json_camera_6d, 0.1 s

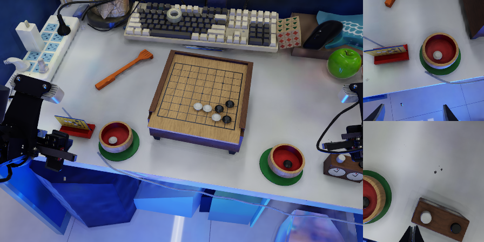R 314 46 573, -4 16 99, 99 -10 6, 0. L -222 30 536, 22 -5 97, 94 27 -20, 49. Camera 605, 0 -58 -82
{"right": {"position": [0.314, 0.046, 0.573], "rotation": [-0.106, -0.982, 0.153, 0.993, -0.098, 0.059], "gripper": 0.000}, "left": {"position": [-0.222, 0.030, 0.536], "rotation": [0.257, -0.961, -0.106, 0.942, 0.273, -0.197], "gripper": 0.049}}

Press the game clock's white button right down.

{"right": {"position": [0.321, 0.053, 0.576], "rotation": [-0.097, -0.981, 0.169, 0.994, -0.087, 0.066], "gripper": 0.000}, "left": {"position": [-0.222, 0.030, 0.535], "rotation": [0.257, -0.961, -0.106, 0.942, 0.273, -0.197], "gripper": 0.050}}
